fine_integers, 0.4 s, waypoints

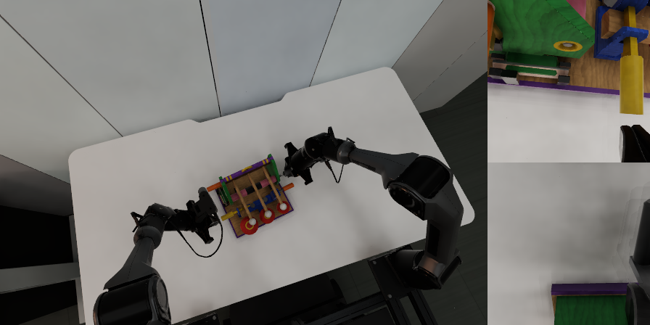R 375 -111 58, -3 25 -97, -99 -10 1, 19. L 298 178 69, -14 -55 -82, -94 -20 29, 0. Camera 197 119 916, 29 -10 -95, -33 -94 0
37505,-11118,5842,-21979,19868,2877,1924,29801,17777,6864,20560,-15338,3075,0

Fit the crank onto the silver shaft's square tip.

37396,-9719,5916,-22010,19759,2887,0,29815,17776,6878,20560,-15340,3081,0
